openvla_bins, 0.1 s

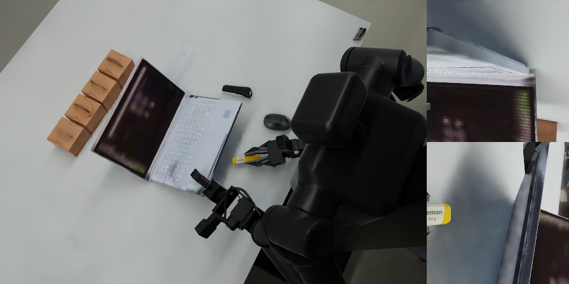R 130 59 1326, -91 22 35, -11 -95 29, 24. L -41 115 1214, -56 -43 71, -55 -45 -71, 63. Camera 1325, 0 -30 -95

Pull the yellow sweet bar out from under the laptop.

133 129 129 128 129 128 0 128 128 128 128 128 128 149
